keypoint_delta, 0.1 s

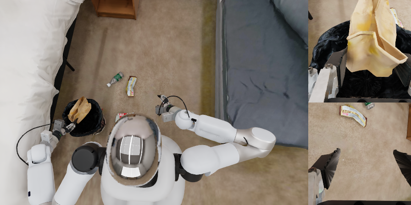R 42 1069 344, -43 69 58, -5 -66 75, 72. L -508 1080 227, 21 62 76, 96 2 -28, 55. Camera 1438, 1 96 29, 100 -1 0

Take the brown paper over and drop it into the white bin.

R500500500500503496499497503 L485517484461501511536504487
